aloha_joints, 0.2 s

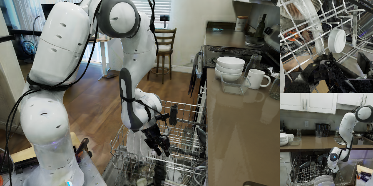R joints -5 26 1 -142 -98 152 -104, 434 -79 -184, 21 -49 -85, 21 -83 52, 48. Camera -30 -507 493, 52 71 -48, 81 -59 1
[-0.090, 0.458, 0.021, -2.473, -1.705, 2.647, -1.815, 0.54]

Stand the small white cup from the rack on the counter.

[-0.074, 0.519, 0.013, -2.421, -1.759, 2.595, -1.776, 0.54]
